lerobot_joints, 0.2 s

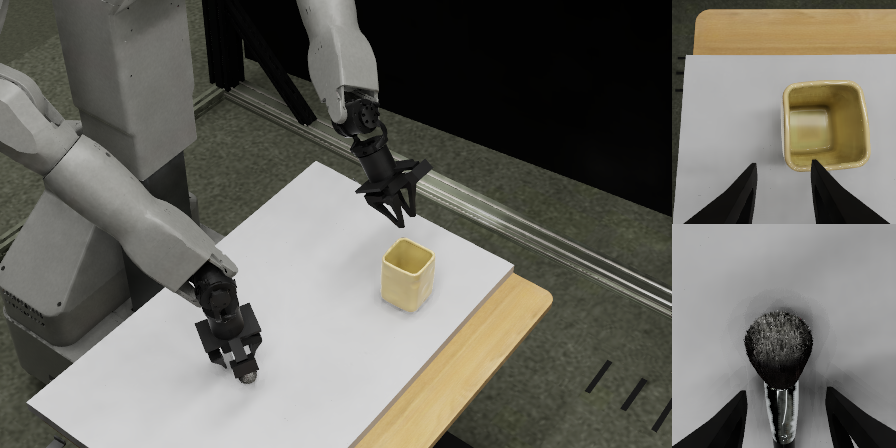R joints -12 -24 40 52 -96 -32 -35, 447 -243 20, 7 13 -99, -53 -83 -14, 50. L joints 17 26 -55 -73 65 21 -36, 560 110 157, 57 -3 -82, -4 -100 1, 36. Torso joints -100. Base. Camera 1333 -1146 1581, -42 57 -70, 80 59 0
{"right_j1.pos": -11.8, "right_j2.pos": -24.3, "right_j3.pos": 40.2, "right_j4.pos": 52.4, "right_j5.pos": -95.7, "right_j6.pos": -31.8, "right_j7.pos": -34.8, "right_grip.pos": 55, "left_j1.pos": 17.4, "left_j2.pos": 25.9, "left_j3.pos": -55.4, "left_j4.pos": -73.2, "left_j5.pos": 64.8, "left_j6.pos": 20.6, "left_j7.pos": -36.1, "left_grip.pos": 40, "t1.pos": -100.0, "forward.pos": 0.0, "left.pos": 0.0, "turn_left.pos": 0.0}

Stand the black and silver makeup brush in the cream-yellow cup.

{"right_j1.pos": -12.2, "right_j2.pos": -24.1, "right_j3.pos": 40.4, "right_j4.pos": 51.1, "right_j5.pos": -95.3, "right_j6.pos": -31.8, "right_j7.pos": -34.2, "right_grip.pos": 55, "left_j1.pos": 13.8, "left_j2.pos": 29.9, "left_j3.pos": -52.9, "left_j4.pos": -77.6, "left_j5.pos": 63.0, "left_j6.pos": 19.1, "left_j7.pos": -34.5, "left_grip.pos": 40, "t1.pos": -100.0, "forward.pos": -0.1, "left.pos": 0.0, "turn_left.pos": 0.0}
